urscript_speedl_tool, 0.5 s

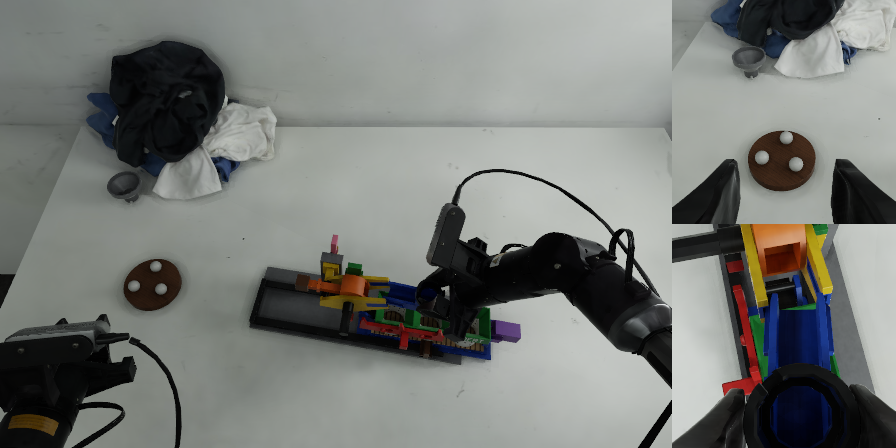R 136 606 300, -46 85 25, 36 -8 93, 40. L -294 518 213, -13 40 91, 99 4 13, 38. Camera 774, 0 82 57, 100 0 0

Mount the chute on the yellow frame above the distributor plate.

speedl(in_tool([0.004, 0.010, 0.001, 0.08, 0.01, -0.08]), a=5) # right
rq_move(180) # right
speedl(in_tool([0.000, 0.000, 0.000, 0.00, 0.00, 0.00]), a=5) # left
rq_move(156) # left
